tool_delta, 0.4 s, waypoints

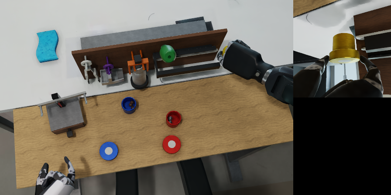R 262 885 423, 12 69 71, -98 -3 19, 56, tips 6 86 175, 8 159 188, -6 95 121, -25 98 124, -43 98 120. L -241 860 97, -32 34 88, 94 3 33, 43, tips 4 110 164, 5 176 168, 14 112 108, 34 115 106, 51 120 104. Camera 1021, 0 95 31, 100 0 0

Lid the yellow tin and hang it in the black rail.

R509519498499500500455t500500500i500500500 L500500500500500500505t500500500i500499500m500500500
